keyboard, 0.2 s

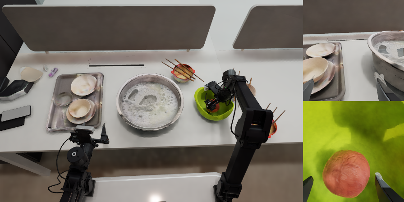R 359 846 520, -10 98 15, 84 0 54, 88. L -250 767 352, 8 10 99, 100 0 -8, 88. Camera 915, 1 84 54, 100 -2 0

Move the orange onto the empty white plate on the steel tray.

R> a1 f5 w2
